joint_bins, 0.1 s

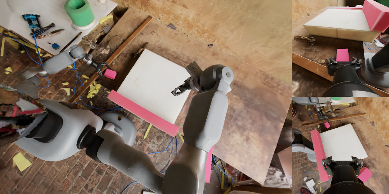R joints -83 -33 43 86 52 -24 -78, 438 -415 383, 13 28 -95, 91 -42 0, 101. L joints 49 -38 2 -89 -10 17 66, 440 162 29, 9 -66 -75, -99 -13 0, 89. Camera 140 -359 1072, 23 12 -97, 44 -90 0

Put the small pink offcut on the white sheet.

128 128 128 128 128 128 128 255 128 127 129 129 129 128 128 224
